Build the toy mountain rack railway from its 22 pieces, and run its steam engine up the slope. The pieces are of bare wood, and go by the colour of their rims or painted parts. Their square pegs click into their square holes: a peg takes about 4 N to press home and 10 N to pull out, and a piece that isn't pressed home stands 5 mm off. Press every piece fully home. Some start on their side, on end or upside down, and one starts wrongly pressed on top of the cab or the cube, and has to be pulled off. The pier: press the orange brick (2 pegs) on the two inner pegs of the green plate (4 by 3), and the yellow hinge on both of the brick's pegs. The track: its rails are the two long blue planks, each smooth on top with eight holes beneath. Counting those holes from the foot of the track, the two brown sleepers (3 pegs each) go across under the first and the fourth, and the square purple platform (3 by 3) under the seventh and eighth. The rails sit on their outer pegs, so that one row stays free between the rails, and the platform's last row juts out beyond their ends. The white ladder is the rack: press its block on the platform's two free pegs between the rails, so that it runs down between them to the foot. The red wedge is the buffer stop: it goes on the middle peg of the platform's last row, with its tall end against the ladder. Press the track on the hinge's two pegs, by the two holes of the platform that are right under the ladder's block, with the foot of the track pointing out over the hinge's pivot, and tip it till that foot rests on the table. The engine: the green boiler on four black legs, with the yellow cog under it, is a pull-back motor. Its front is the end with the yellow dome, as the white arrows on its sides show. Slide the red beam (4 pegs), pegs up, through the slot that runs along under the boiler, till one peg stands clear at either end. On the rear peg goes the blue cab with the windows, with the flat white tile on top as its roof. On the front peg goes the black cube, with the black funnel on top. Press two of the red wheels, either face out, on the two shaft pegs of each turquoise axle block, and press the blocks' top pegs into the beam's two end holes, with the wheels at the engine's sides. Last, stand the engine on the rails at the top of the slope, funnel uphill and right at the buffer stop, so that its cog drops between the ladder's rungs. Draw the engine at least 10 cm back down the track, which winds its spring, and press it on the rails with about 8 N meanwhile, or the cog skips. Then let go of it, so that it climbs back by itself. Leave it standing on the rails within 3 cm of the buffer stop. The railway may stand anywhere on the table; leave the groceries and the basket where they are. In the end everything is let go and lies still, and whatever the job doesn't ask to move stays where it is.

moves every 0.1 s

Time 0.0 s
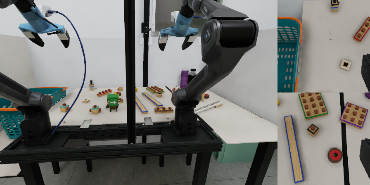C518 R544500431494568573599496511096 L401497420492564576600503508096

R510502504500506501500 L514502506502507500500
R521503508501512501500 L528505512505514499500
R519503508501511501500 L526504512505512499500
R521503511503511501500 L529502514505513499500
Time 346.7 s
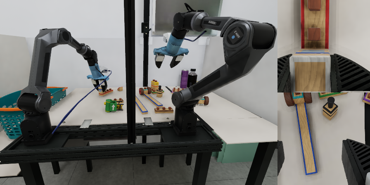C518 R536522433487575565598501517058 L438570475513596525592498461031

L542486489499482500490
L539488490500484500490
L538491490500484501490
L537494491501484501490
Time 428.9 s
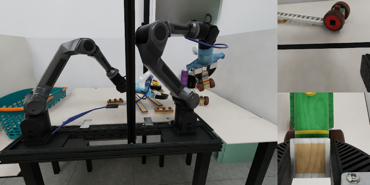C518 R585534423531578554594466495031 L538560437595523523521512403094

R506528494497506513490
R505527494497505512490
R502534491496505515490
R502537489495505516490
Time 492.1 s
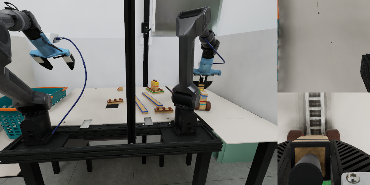C518 R593555444507594533598500479031 L404524422503574567600497499095

R497506493
R497506495
R498506497
R498507498
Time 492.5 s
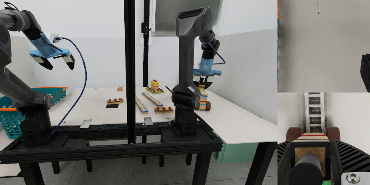C518 R593555443507594533598500479031 L404524422503574567600497499095

R498507498
R498508499
R498509500
R499510501
R500510502
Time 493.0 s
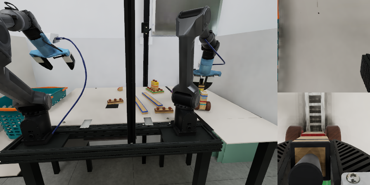C518 R592556443507594533598500479031 L404524422503574567600497499095

R499509502
R499508501
R498507501
R498507501
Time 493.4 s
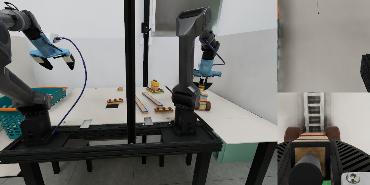C518 R593557443507594532598500479031 L404524422503574567600497499095

R498507501
R498506501
R498504501
R498503499
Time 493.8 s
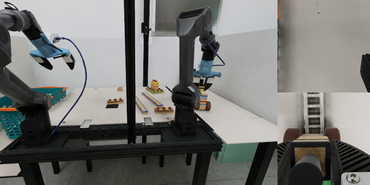C518 R593557444507594533598500478031 L404524422503574567600497499095

R499503499
R499503498
R499503498
R498503499
R498503499
R499503499
R499502498
R499502498
R499502499
R499502499
R499502499
R499502499
R499502499
R501497500
R502493501
R497491500
R493490499
R493491499
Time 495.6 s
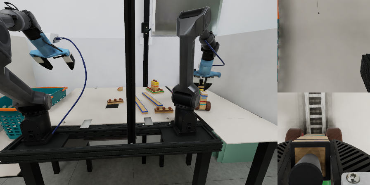C518 R592557444506594533598501478031 L404524422503574567600497499095

R496491499
R498492499
R501493498
R502494496
R502494496
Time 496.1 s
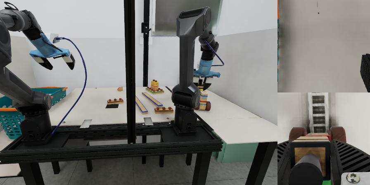C518 R591557444506594532598502479031 L404524422503574567600497499095

R502495496
R502495497
R502496497
R502497498
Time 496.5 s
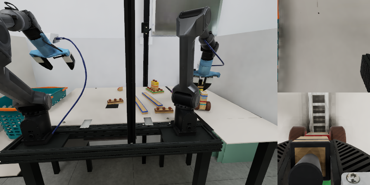C518 R591557444506594532598501479031 L404524422503574567600497499095

R502498498
R503499498
R503500499
R503501500
R503502500
R503502500
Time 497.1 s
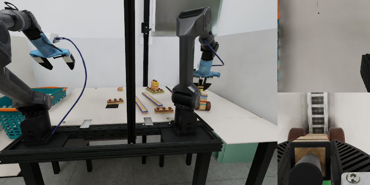C518 R592557444506594533598501479031 L404524422503574567600497499095

R502502499
R502502499
R502502499
R502502499
R502502499
R502502499
R502502499
R502502499
R502502499
R502502499
R502502499
R502502499
R502497500
R502492501
R500490504
R499488507
R501490506
R502492504
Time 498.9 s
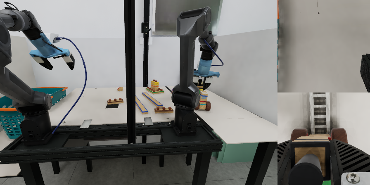C518 R591557445505595532598502478031 L404524422503574567600497499095

R505493502
R506493501
R506493501
R505493501
R505493501
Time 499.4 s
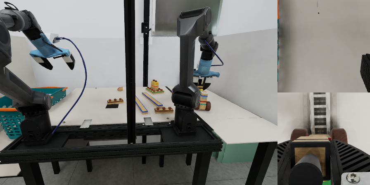C518 R591557445505595532598502479031 L404524422503574567600497499095

R505493501
R505493501
R504494501
R503494501
R503494502
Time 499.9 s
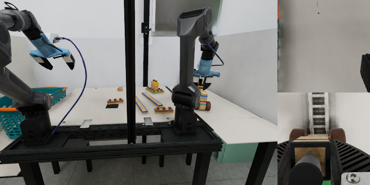C518 R592557445505595532598502479031 L404524422503574567600497499095

R502495502
R501497501
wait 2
R499499496
R499499493
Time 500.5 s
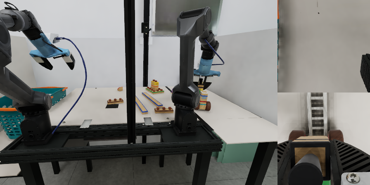C518 R592556445506594533598501479031 L404524422503574567600497499095

R498500492
R497502493
R497504494
R497505496
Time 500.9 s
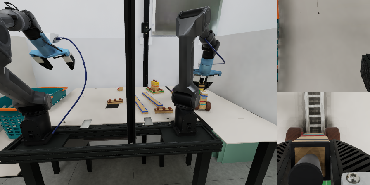C518 R593555443507594533598500479031 L404524422503574567600497499095

R497506497
R497506498
R498505499
R498506500
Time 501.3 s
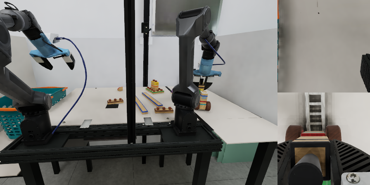C518 R592556443507594532598500479031 L404524422503574567600497499095

R498507501
R499508501
R499508502
R499508502
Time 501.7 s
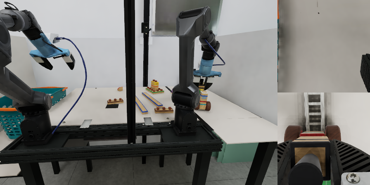C518 R593557443507594532598500479031 L404524422503574567600497499095

R499507502
R498506502
R498505501
R498505501
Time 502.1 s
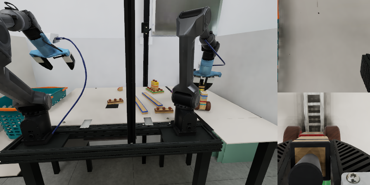C518 R593557443507594532598500479031 L404524422503574567600497499095

R498505501
R498504501
R498504501
R497504500
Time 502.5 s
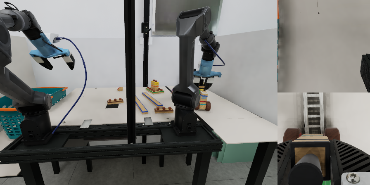C518 R593557444507594533598500479031 L404524422503574567600497499095

R498504499
R498503498
R498503498
R498503498
R499503498
R499503498
R499503498
R498503499
R498503499
R499503498
R499503498
R501498500
R502493501
R497492500
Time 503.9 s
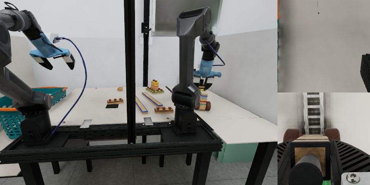C518 R593557444507594533598500479031 L404524422503574567600497499095

R492491499
R493491499
R495492499
R498493499
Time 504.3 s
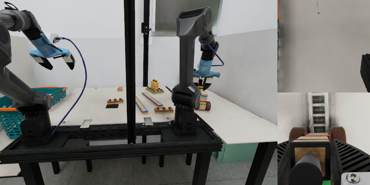C518 R591557444506594532598502478031 L404524422503574567600497499095

R501493498
R502494496
R503495496
R502495496
R502496497
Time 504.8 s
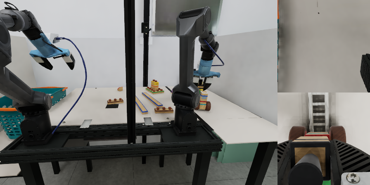C518 R591557444506594532598501479031 L404524422503574567600497499095

R502497498
R502497498
R502498498
R502499499
R503500500
R503501500
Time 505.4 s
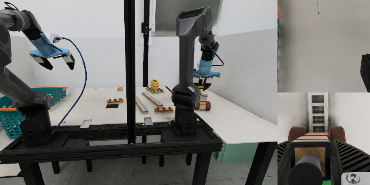C518 R591557444506594533598501479031 L404524422503574567600497499095

R503503501
R503503500
R502502500
R502502500
R502502499
R502502499
R502502500
R501502500
R502502499
R502502499
R501502500
R502502500
R502502500
R502502499
R502497500
R502492501
R500490504
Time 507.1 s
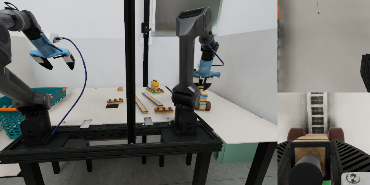C518 R592557444506594533598501479031 L404524422503574567600497499095

R498489508
R500490506
R501492504
R504493501
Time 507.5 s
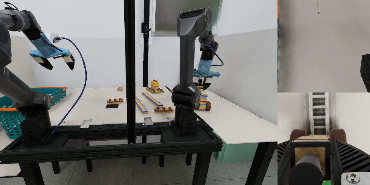C518 R591557445506595532598501478031 L404524422503574567600497499095

R505494500
R504494501
R504494501
R504494501
R504494501
R504494501
R504494501
R503494501
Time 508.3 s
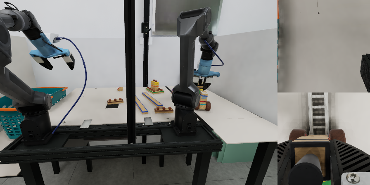C518 R592557445506595532598501479031 L404524422503574567600497499095

R503494501
R502495501
R502495501
R501496501
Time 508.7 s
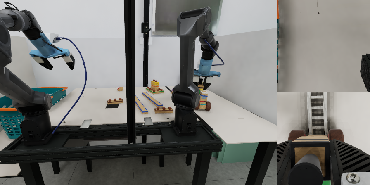C518 R592557445506595532598501479031 L404524422503574567600497499095

R500497501
R500498500
R500498500
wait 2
R500499498
R500499495
R500500495
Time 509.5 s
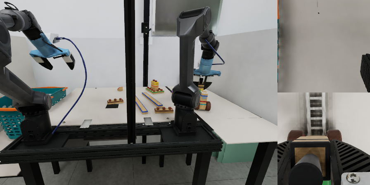C518 R593555445507594533598500479031 L404524422503574567600497499095

R500502495
R499505496
R498506497
R497507497
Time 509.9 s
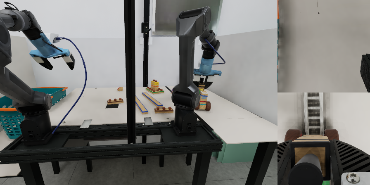C518 R593555444507594533598500479031 L404524422503574567600497499095

R497508497
R497508498
R498508499
R499508500
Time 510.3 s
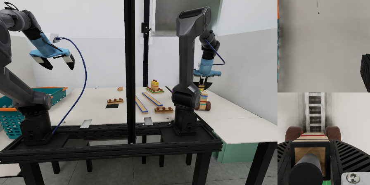C518 R593556444507594532598500480031 L404524422503574567600497499095

R499509501
R499508501
R499508501
R498507501
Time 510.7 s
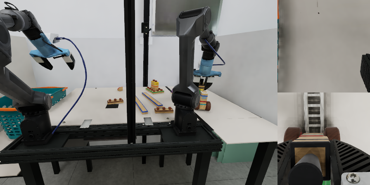C518 R593556444507594533598500479031 L404524422503574567600497499095

R498507500
R498507500
R498507500
R498506501
R499504501
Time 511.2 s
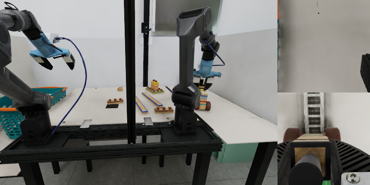C518 R593557444507594533598500479031 L404524422503574567600497499095

R499504500
R498504499
R498503499
R498503498
R499503498
R499503498
R499503499
R499503499
R499502499
R499502499
R499502499
R499502499
R499502499
R499502499
R499502498
R500502498
R501497500
R502493502
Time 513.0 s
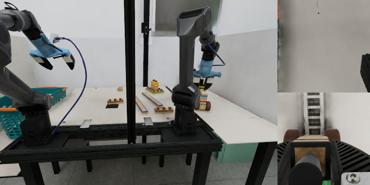C518 R593557444507594533598500479031 L404524422503574567600497499095

R497491502
R493490501
R495490500
R497491500
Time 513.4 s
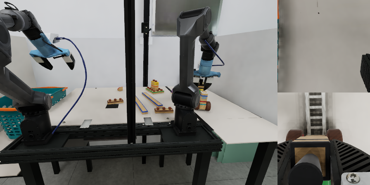C518 R592557445507594533598501478031 L404524422503574567600497499095

R498492500
R500492499
R502493497
R501494497
R500495497
R500496497
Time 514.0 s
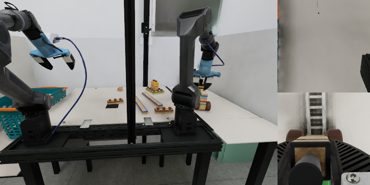C518 R592557445507594533598500479031 L404524422503574567600497499095

R500496497
R500497497
R500498497
R500499497
R500500497
R500501498
R500502498
R501502498
R501502498
R500502498
R500502498
R500502497
R500502498
R500502498
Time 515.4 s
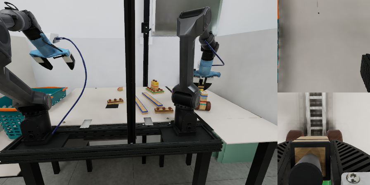C518 R592557445507594533598500479031 L404524422503574567600497499095

R500502498
R500502498
R500502498
R500502498
R500502498
R500502498
R500497498
R501492499
R501492498
R500491497
R501491497
R502492498
R502493498
R502494498
R502494498
R502494498
R501494497
R501494497
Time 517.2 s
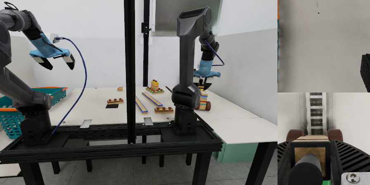C518 R592557444506594533598501479031 L404524422503574567600497499095

R502494498
R502494500
R502494502
R502494503
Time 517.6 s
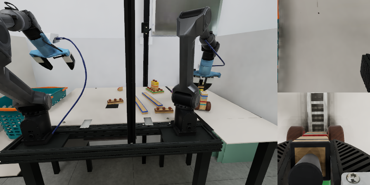C518 R592557443505595531598502479031 L404524422503574567600497499095

R502495503
R502495503
R502496503
R502497503
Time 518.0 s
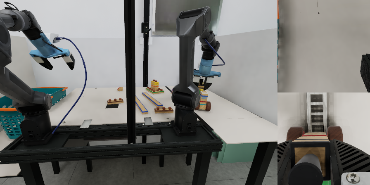C518 R592557443505595532598501479031 L404524422503574567600497499095

R501498502
R501499502
hold
hold
R500500500
R500501499501500499490
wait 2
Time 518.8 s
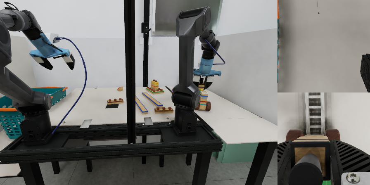C518 R593555444507594533598500479031 L404524422503574567600497499095

R499503498
R498504497
R498504498
R499503498
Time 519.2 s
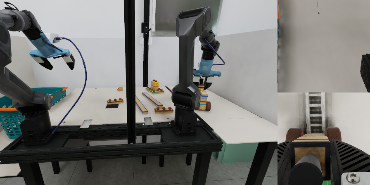C518 R592556443507594533598500479031 L404524422503574567600497499095

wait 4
R500500500
R499501499
hold
hold
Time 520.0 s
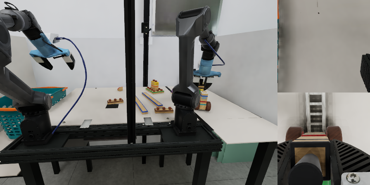C518 R592557443507594533598500479031 L404524422503574567600497499095

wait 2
R500501501
R500502501
R499503500
R499504500
